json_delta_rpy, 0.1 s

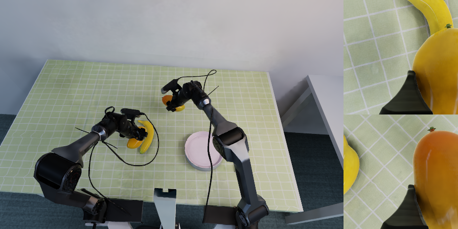R 474 11 110, 28 31 -91, 75 -66 0, 63. L 295 170 101, 24 -18 -95, -21 -97 13, 59. Camera -120 0 952, 53 2 -85, 6 -100 2

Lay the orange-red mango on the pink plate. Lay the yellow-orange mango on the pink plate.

{"right": {"position": {"x": 0.0, "y": -0.2, "z": -0.4}, "grip": 0.22}, "left": {"position": {"x": 0.1, "y": -0.1, "z": -0.3}, "grip": 0.18}}
